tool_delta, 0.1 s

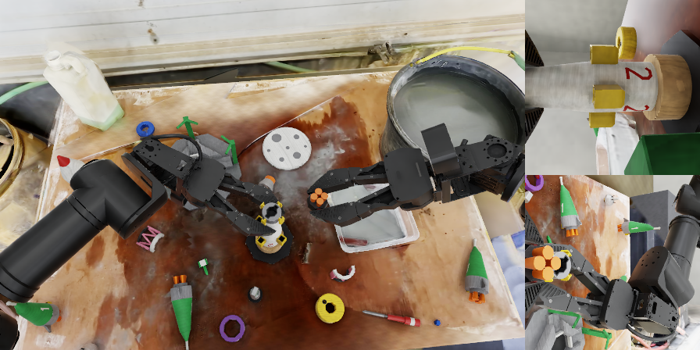R 92 536 209, -87 49 -7, -8 0 100, 32. L 20 614 204, 87 26 -42, 43 -1 90, 34. Camera 761, 0 90 44, 100 0 0

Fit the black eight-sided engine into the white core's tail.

R500500500500500500468 L500500500486500495466
